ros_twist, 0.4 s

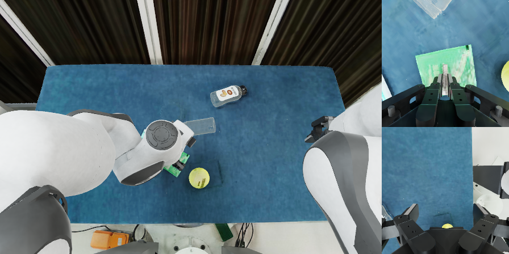R 331 -253 307, -1 1 -100, -100 1 1, 85. L 378 100 30, 8 3 -100, -59 -80 -7, 8. Camera 173 26 880, 36 1 -93, 6 -100 1

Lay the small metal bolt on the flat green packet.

right_twist: {linear: {x: 0.000, y: 0.000, z: 0.000}, angular: {x: 0.00, y: 0.00, z: 0.00}}
right_gripper: {position: 0.085}
left_twist: {linear: {x: 0.000, y: 0.000, z: 0.000}, angular: {x: 0.00, y: 0.00, z: 0.00}}
left_gripper: {position: 0.000}
